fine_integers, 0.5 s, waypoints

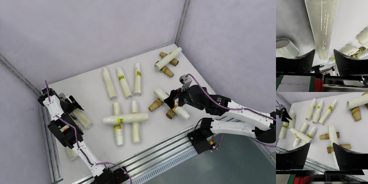R 218 -165 221, 84 30 -45, 19 -94 -28, 85. L 440 355 51, 9 -33 -94, 30 -89 34, 71. Camera -98 181 1002, 47 -22 -86, -43 -90 0
21806,-16546,22145,-24171,-274,-14125,8540,43956,35545,5117,27592,4543,571,7102

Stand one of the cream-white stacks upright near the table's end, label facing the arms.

21814,-16546,22171,-24165,-274,-14135,8540,43361,34278,2317,28232,4548,334,6974
